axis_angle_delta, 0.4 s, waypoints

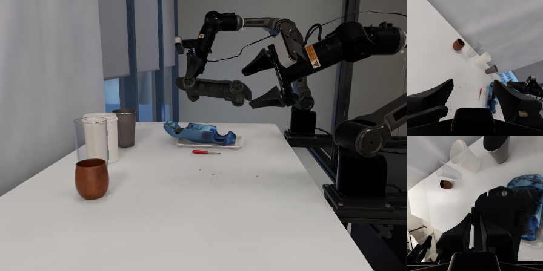R 408 -111 249, 29 50 -81, -5 -84 -54, 17. L 225 248 251, 87 -22 -44, 17 -70 69, 89. Camera 273 1023 321, 8 -97 -23, -100 -8 0

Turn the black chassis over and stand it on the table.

right position: -5.0 4.0 9.2; rotation: 1.00 -0.06 0.03 27.9; gripper: 0.0
left position: 1.6 -9.1 6.6; rotation: -0.76 0.08 -0.64 29.3; gripper: 8.8
